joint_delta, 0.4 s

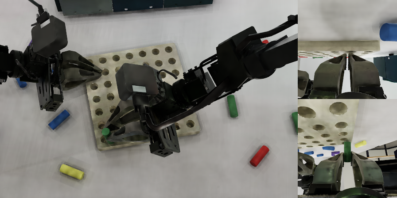R joints 32 34 32 92 49 -147, 239 66 48, -19 78 -59, -98 -17 9, 12. L joints -1 39 34 -92 55 159, 361 106 27, 17 -82 -55, 98 20 0, 2. Camera -1 5 702, 42 0 -91, 0 -100 0

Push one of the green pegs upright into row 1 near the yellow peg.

R500510492504504498488 L492509504502483497501
